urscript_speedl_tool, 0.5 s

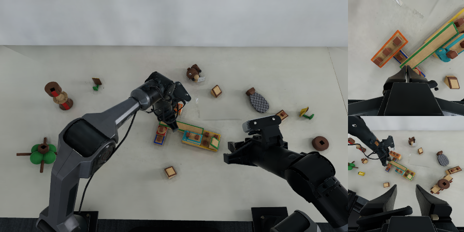R 171 616 200, -31 80 51, 95 20 25, 44. L -35 790 353, 1 100 1, 50 1 -87, 0. Camera 849, 0 91 42, 100 0 0

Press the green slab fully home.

speedl(in_tool([0.000, 0.000, 0.000, 0.00, 0.00, 0.00]), a=5) # right
rq_move(140) # right
speedl(in_tool([-0.014, 0.003, 0.028, -0.01, -0.06, -0.01]), a=5) # left
rq_move(255) # left
